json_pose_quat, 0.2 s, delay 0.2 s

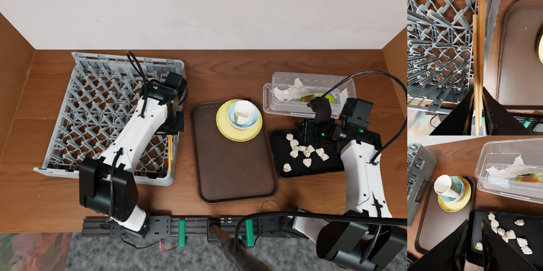R 314 -282 176, 53 32 -78, 21 -95 -24, 21. L 305 149 153, 4 5 -100, 5 -100 -5, 13. Camera 10 45 900, 35 -1 -94, -1 -100 1
{"right": {"position": [0.314, -0.282, 0.176], "rotation": [0.149, -0.942, -0.066, -0.294], "gripper": 0.021}, "left": {"position": [0.305, 0.149, 0.153], "rotation": [0.026, -0.999, -0.024, -0.021], "gripper": 0.013}}

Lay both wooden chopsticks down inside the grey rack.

{"left": {"position": [0.338, 0.203, 0.167], "rotation": [-0.001, -0.998, 0.029, -0.059], "gripper": 0.000}}
